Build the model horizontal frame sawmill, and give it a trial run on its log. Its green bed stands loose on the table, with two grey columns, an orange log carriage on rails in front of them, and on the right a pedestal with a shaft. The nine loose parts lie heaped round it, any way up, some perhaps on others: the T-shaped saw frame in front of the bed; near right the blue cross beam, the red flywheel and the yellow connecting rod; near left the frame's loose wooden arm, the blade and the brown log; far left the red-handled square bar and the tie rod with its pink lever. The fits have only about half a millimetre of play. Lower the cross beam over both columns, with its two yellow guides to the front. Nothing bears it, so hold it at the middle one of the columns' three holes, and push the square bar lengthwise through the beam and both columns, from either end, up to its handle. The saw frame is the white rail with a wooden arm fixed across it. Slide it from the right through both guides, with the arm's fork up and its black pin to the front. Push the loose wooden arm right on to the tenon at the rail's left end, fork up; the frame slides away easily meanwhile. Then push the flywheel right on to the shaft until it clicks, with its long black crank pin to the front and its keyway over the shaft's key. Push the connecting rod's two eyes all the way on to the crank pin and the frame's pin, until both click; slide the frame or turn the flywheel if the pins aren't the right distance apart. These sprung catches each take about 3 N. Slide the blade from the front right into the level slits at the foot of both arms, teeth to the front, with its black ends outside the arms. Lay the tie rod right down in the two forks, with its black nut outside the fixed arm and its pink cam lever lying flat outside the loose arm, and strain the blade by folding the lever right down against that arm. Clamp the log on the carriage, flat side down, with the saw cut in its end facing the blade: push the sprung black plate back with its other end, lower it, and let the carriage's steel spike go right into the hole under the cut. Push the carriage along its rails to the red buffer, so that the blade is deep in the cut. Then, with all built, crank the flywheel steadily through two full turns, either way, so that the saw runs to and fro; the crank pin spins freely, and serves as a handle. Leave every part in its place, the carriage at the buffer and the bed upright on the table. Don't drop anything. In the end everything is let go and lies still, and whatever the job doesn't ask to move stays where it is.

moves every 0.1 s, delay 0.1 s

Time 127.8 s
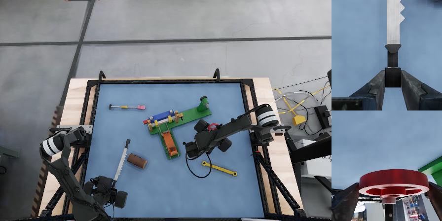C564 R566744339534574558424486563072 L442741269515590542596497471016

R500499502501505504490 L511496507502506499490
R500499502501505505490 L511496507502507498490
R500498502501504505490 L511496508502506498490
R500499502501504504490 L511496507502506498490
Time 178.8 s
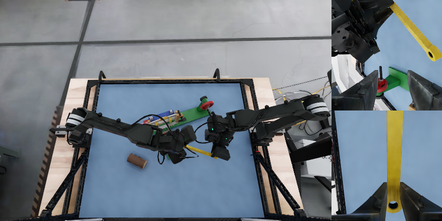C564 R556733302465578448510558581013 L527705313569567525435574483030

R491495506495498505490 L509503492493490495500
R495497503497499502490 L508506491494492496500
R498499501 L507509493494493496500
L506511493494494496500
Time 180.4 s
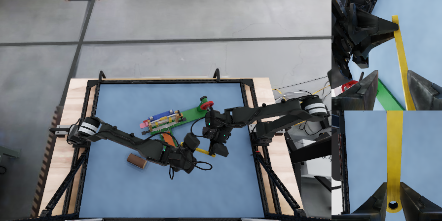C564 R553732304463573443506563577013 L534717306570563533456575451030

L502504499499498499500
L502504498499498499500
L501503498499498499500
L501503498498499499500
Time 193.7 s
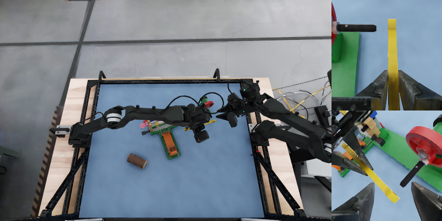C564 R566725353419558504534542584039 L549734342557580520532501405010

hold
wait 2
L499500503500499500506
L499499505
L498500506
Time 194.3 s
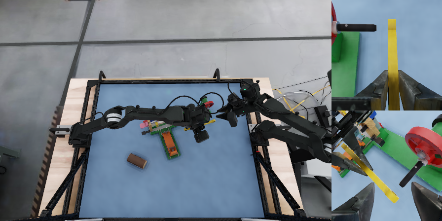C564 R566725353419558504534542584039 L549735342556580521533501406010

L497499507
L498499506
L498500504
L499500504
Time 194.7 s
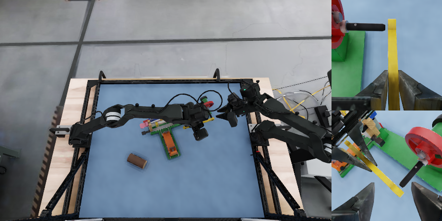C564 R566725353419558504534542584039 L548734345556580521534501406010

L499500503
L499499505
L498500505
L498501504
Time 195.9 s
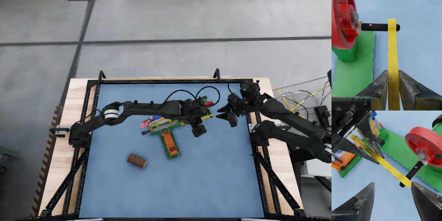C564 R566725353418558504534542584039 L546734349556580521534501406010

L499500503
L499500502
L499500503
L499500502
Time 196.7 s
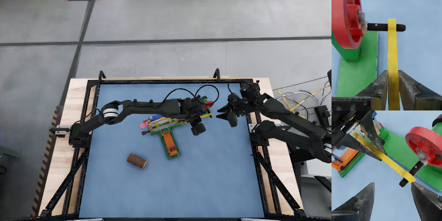C564 R566725353418558504534542584039 L545734351557580521534501406010

L499501502
hold
hold
hold
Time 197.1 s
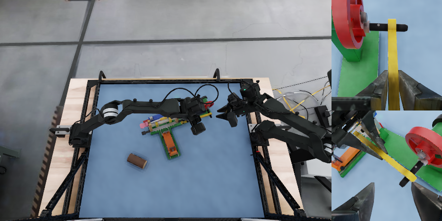C564 R566725353418558504534542584039 L545734351557580521533501406010

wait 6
L501500501
L501499502
L501499501
L501500501
hold
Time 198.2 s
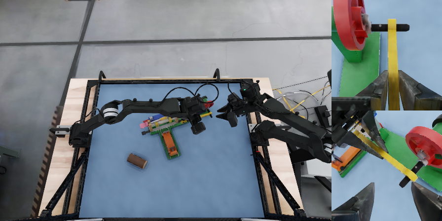C564 R566725353418558504534542584039 L546734352557580521533501406010

hold
hold
hold
L500500501500501499500
L499501502
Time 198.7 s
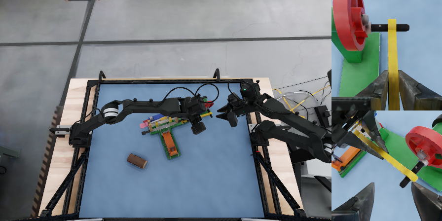C564 R566725353418558504534542584039 L546734352557580521533501406010

L499500503
L499499504
L499499504
L498500504
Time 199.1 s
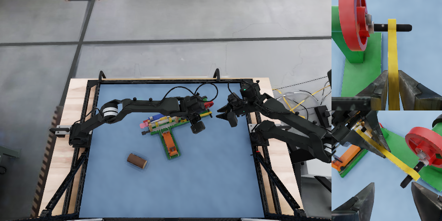C564 R566725353418558504534542584039 L545734353557579520533500406010

L499499503
L499500503
L499499502
L499499503
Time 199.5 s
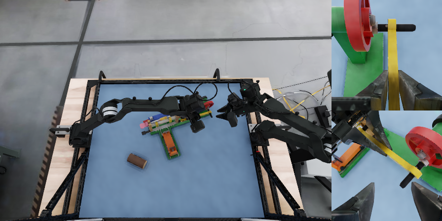C564 R566725353418558504534542584039 L545734354557579520533500405010

L499500503
L499499504
L499499504
L498500505
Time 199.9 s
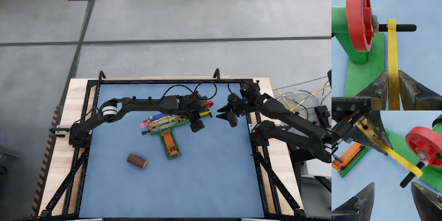C564 R566725353418558504534542584039 L545734355558579519532500405010

L499500503
L499500502
L499499502
L499500502
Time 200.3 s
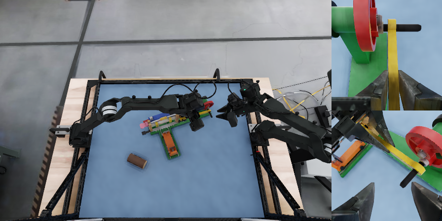C564 R566725353418558504534542584039 L544734356557579520532500405010

L499500504
L499499502
L499499502
L499500503
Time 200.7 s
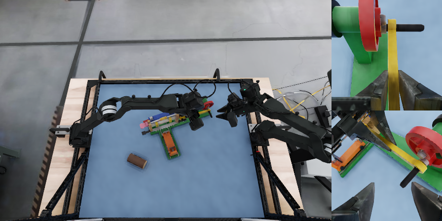C564 R566725353418558504534542584039 L544734357557579520533500405010

L499500502
hold
hold
hold
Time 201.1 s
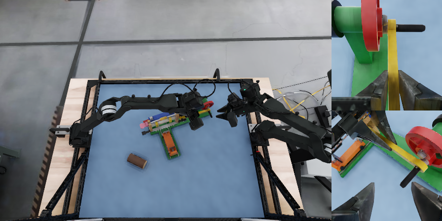C564 R566725353418558504534542584039 L544734357558579520532500405010

hold
R499501500497503498487
R499503501495506497487
R499505502492509495491
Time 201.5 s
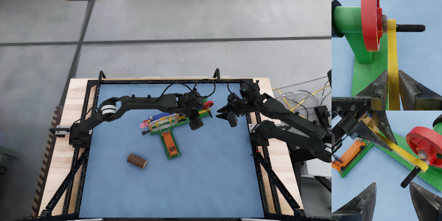C564 R566726353420560505538544581028 L544734357558579520532500405010

R499506503490511493500
R498505503489512493500
R498506504488513493500
R498506503488513492500
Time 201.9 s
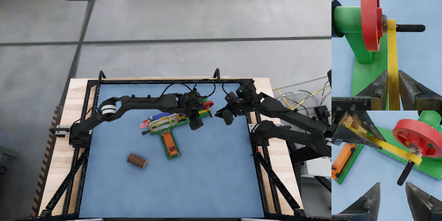C564 R565727354426567508552549570027 L544734357558579520532500405010

R499506503489513492500
R499506503489513493500
R499506503490512493500
R499504502493507495500
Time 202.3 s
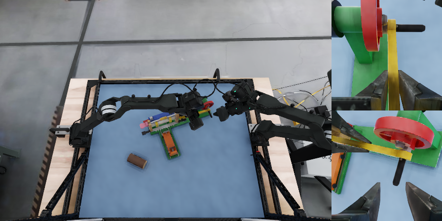C564 R565729355435576510569552551027 L544734357558579520532500405010

R499503502494507496500
R499504502492509495500
R499504501493508496500
R500504502494507496500
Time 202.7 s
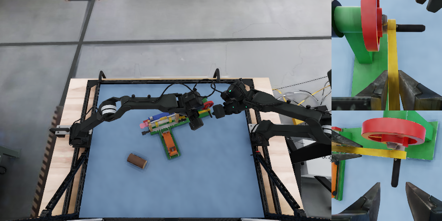C564 R564731356442581509577551537027 L544734357558579520532500405010

R499503501494506496500
R499502501496504497500
hold
hold
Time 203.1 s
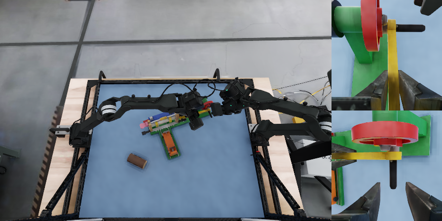C564 R564732356446584508582550529027 L544734357558579520532500405010

hold
hold
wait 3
R499503500500500500494 L501499500500500500517
R496505500500500500494 L500500500501500500517
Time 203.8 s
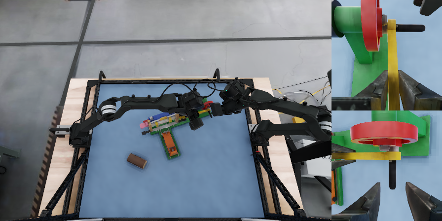C564 R564732356446584508582550529026 L544734357558579520532500405012

R496506500 L500499500500500500512
R496506500 L500500498
R497507501 L497493498
R496505501 L493491497
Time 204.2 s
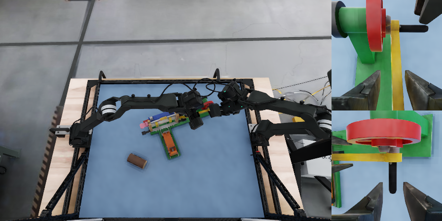C564 R563734356447584508582549529021 L543734358557579520533501405026

R495507501 L491487497
R494509501 L492487497
R495507501 L495491499
R496505501 L494492499
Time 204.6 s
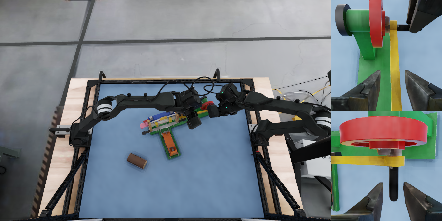C564 R561737356446584508582549529021 L540729357558579520532501405026

R496506501 L493490498
R497505500 L494492498
R499502500 L495491498
L495491498
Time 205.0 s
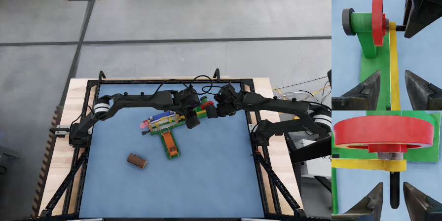C564 R560739357447584508582549529021 L538726356557579520532501405026

L495489499
L497492498
L497493499
L497493499
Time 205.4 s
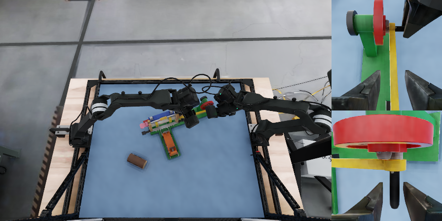C564 R560739357447584508582549529021 L537722356557579520532501405026

L497492499
L497492499
L497493499
L498496499
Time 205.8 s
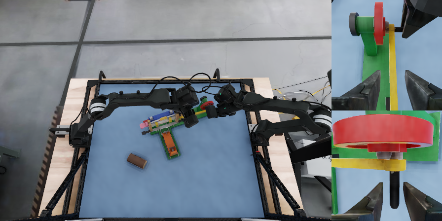C564 R560739357447584508582549529021 L536719355558579520532501405026

L498496499
L498495500
L498495499
L499496499
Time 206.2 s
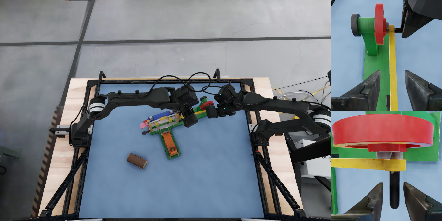C564 R560739357447584508582549529021 L535718355557579520532501405026

L499495499
L499496499
L499496500
L499497500
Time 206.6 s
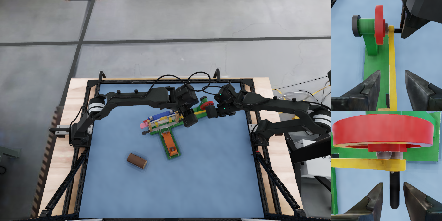C564 R560739357447584508582549529021 L535717355558579520532501405026

L499496500
L499497499
L499497499
L499496499
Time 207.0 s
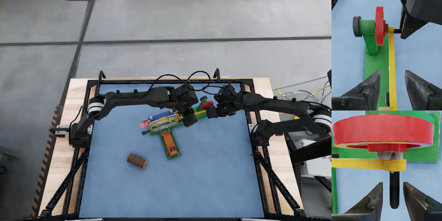C564 R560739357447584508582549529021 L534716355558579520532501405026

L499497500
L499497500
L498496500
L498496500
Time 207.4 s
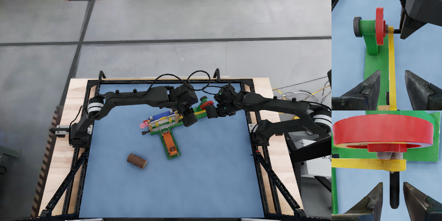C564 R560739357447584508582549529021 L534715354558579520532501405026

L499497500
hold
hold
hold
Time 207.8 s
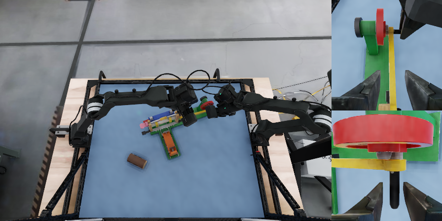C564 R560739357447584508582549529021 L534714354558579520532501405026

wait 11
L499499498
L494496496501500500500
L487492492
L481488488501499499500
L474486486501499498500
L468485484
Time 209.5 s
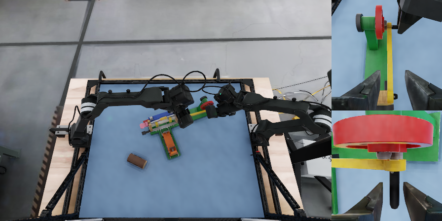C564 R560739357447584508582549529021 L526709350558578522533502406026

L462487483501500498500
L458488482502500498500
L454492483502500497500
L451496485501500497500
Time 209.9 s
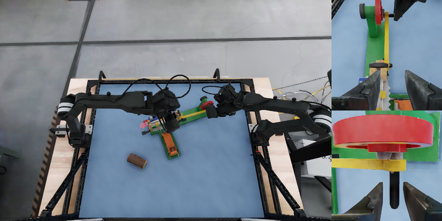C564 R560739357447584508582549529021 L510703343561576523533503406026

L450501487501500497500
L451504488
L453508490501500497500
L456511493501500497500
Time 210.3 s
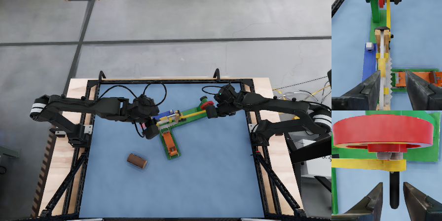C564 R560739357447584508582549529021 L492704338563573524533503406026

L460514494501500497500
L466514496
L473513497
L481510498500499499500
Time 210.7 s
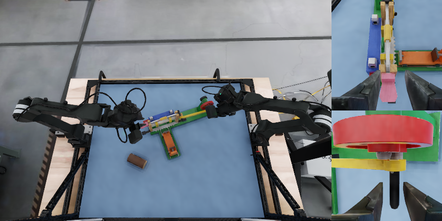C564 R560739357447584508582549529021 L477709336566571525533503406026

L489506499
L496503500
hold
hold
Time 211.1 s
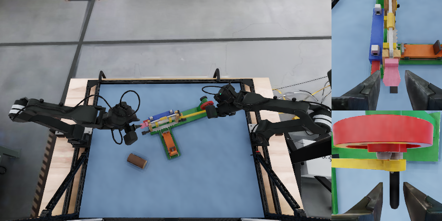C564 R560739357447584508582549529021 L473710335566570526534502406026

hold
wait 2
R500500500500501501486
R500500500500501501486
R500501500499501500492
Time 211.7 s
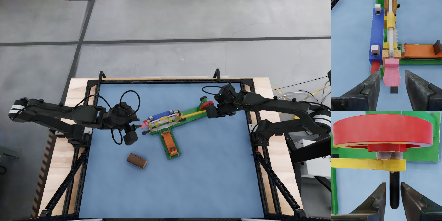C564 R560739357446584508582550529012 L473711335566570526534502406026

hold
hold
hold
hold
L500502499500501499474
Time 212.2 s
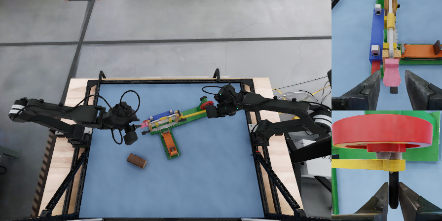C564 R560739357446584508582550528010 L473711335566570526534502406026

L500503500500500499474
L500506500500500500486
L500507500
L500508500
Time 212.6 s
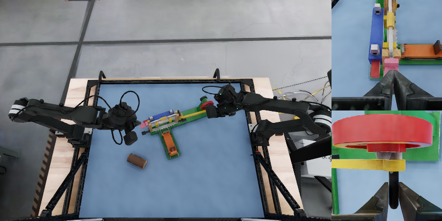C564 R560739357446584508582550528010 L473712335567570526534502406000

L500508500
L500508499
L500508500
L500508500
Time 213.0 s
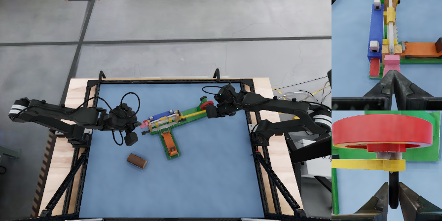C564 R560739357446584508582550528010 L473715335567570526534502406000

L500509500
L500509500
L500508500
L500509500
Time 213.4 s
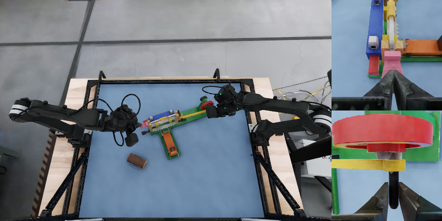C564 R560739357446584508582550528010 L473718335567570526534502406000

L500510500
L501510500
L501511500
L503510501
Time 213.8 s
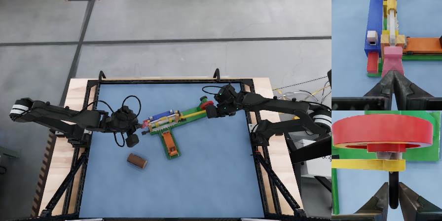C564 R560739357446584508582550528010 L473721336567570526534502406000

L504509501
L505508501
L505508502
L506507502
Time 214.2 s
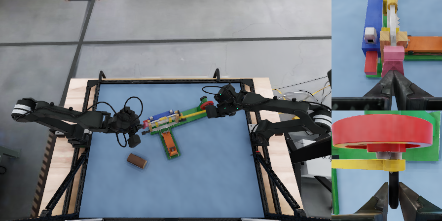C564 R560739357446584508582550528010 L475725336567570526534502406000

L507505502
L507503502
L506502502
L503501501
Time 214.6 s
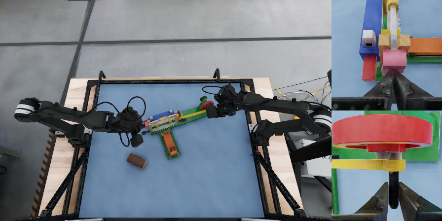C564 R560739357446584508582550528010 L478726337567570525534502406000

L500499500
L495495498
L492490496
L491491497
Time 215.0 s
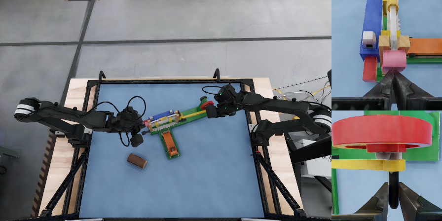C564 R560739357446584508582550528010 L477725337567570525533502406000

L491492497
L490491496
L493493498
L497497500
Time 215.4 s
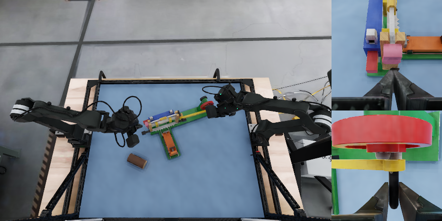C564 R560739357446584508582550528010 L473721335567570525533502406000

L500500500
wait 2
L500500498502501502500
L500499494507504507500
L499497489514507513500
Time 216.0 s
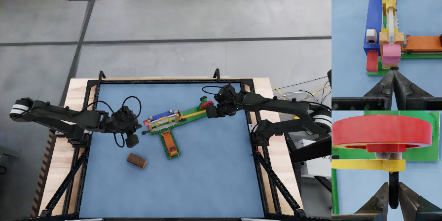C564 R560739357446584508582550528010 L473721335566571526532505406000

L499494485521511517500
L498490482526514520500
L497486481529516521500
L497482480530517519500
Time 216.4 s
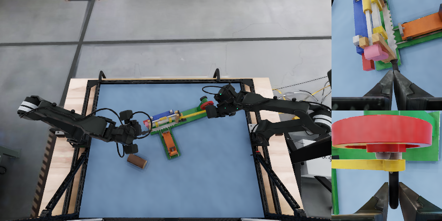C564 R560739357446584508582550528010 L472717327551576540507543410000

L498481481528516516500
L499483484523513512500
L499490491514508508500
L500496497506503503500
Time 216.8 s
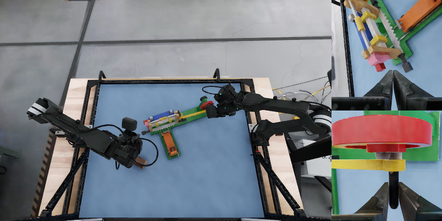C564 R560739357446584508582550528010 L472711321547570554481568429000

hold
hold
hold
hold
